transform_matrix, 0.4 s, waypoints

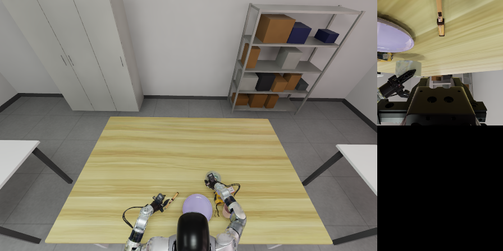R 421 -120 79, 67 39 -63, -50 86 1, 27. L 270 150 133, 66 -55 -51, 64 77 0, 31. Camera -99 28 1144, 71 -1 -71, 1 -100 2
right matrix: -0.545 -0.502 0.672 0.421 -0.311 0.865 0.394 -0.120 -0.779 0.006 -0.627 0.079; gripper: 0.027
left matrix: -0.393 0.636 0.664 0.270 0.324 0.772 -0.547 0.150 -0.861 0.001 -0.509 0.133; gripper: 0.031

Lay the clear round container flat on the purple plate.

right matrix: -0.567 -0.432 0.702 0.371 -0.267 0.902 0.339 -0.086 -0.779 0.005 -0.626 0.109; gripper: 0.000
left matrix: -0.394 0.635 0.664 0.270 0.325 0.772 -0.546 0.150 -0.860 0.001 -0.511 0.133; gripper: 0.032
